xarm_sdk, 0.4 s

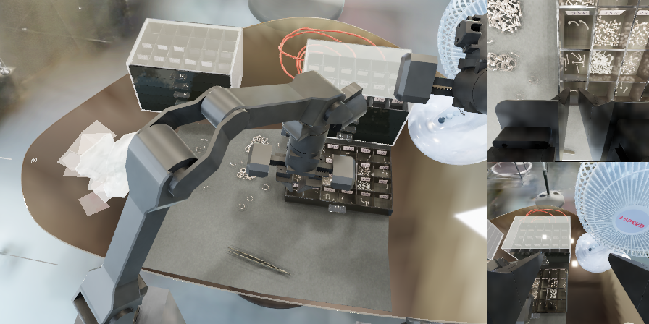R 356 -232 276, 77 0 -64, -1 -100 0, 85. L 289 -34 29, -3 3 -100, 0 -100 -3, 8. Camera -119 -1 702, 55 9 -83, 16 -99 0
right.set_servo_cartesian([355.6, -232.1, 276.4, -180.0, -50.3, -0.4])
right.set_gripper_position(841)
left.set_servo_cartesian([288.6, -34.2, 28.8, -178.6, 1.7, 0.0])
left.set_gripper_position(81)

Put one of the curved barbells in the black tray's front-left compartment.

left.set_servo_cartesian([288.2, -33.3, 28.9, -178.5, 1.2, 0.0])
left.set_gripper_position(229)
